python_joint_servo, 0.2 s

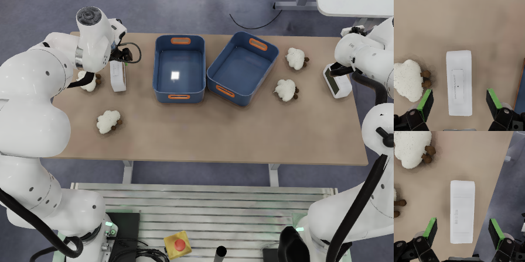R joints 6 4 -20 -128 13 144 -35, 576 -521 97, 25 6 -97, 25 -97 0, 82. L joints -2 2 -4 -130 7 145 -19, 582 357 94, 25 4 -97, 17 -98 0, 82. Camera -193 26 1118, 44 1 -90, 3 -100 0
right.servo_j([0.105, 0.070, -0.351, -2.242, 0.230, 2.507, -0.619])
right.gripper.move(0.082)
left.servo_j([-0.039, 0.035, -0.074, -2.261, 0.124, 2.531, -0.333])
left.gripper.move(0.082)

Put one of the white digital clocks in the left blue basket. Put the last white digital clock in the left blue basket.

right.servo_j([0.104, 0.113, -0.345, -2.267, 0.280, 2.574, -0.661])
left.servo_j([-0.039, 0.078, -0.071, -2.287, 0.162, 2.603, -0.370])
